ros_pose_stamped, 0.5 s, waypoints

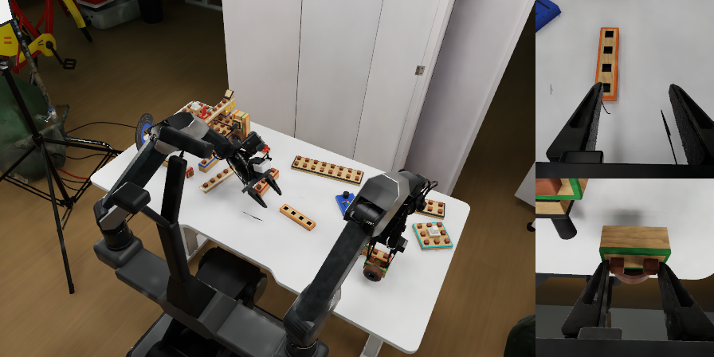R 282 -418 78, -33 1 -94, 1 -100 -2, 45. L 328 -41 76, -15 -85 -50, -99 17 0, 67. Camera -457 -517 1042, 61 38 -69, 53 -85 0
right_pose: {position: {x: 0.2820, y: -0.4182, z: 0.0784}, orientation: {x: -0.985, y: -0.008, z: 0.169, w: 0.008}}
right_gripper: {position: 0.0449}
left_pose: {position: {x: 0.3281, y: -0.0409, z: 0.0758}, orientation: {x: 0.557, y: -0.662, z: 0.321, w: 0.384}}
left_gripper: {position: 0.0670}

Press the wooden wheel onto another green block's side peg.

right_pose: {position: {x: 0.2696, y: -0.4198, z: 0.0693}, orientation: {x: -0.983, y: -0.012, z: 0.181, w: 0.007}}
right_gripper: {position: 0.0000}
left_pose: {position: {x: 0.3280, y: -0.0410, z: 0.0759}, orientation: {x: 0.557, y: -0.662, z: 0.321, w: 0.384}}
left_gripper: {position: 0.0681}
